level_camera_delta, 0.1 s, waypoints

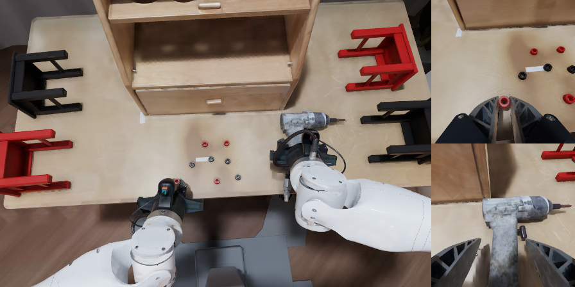R 202 727 222, 6 75 65, 100 -2 -7, 62. L -107 738 115, 3 75 66, 100 0 -5, 14. Camera 771, -1 96 29, 100 1 0

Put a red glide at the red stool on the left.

R491487495500503500500 L482493501500492500486
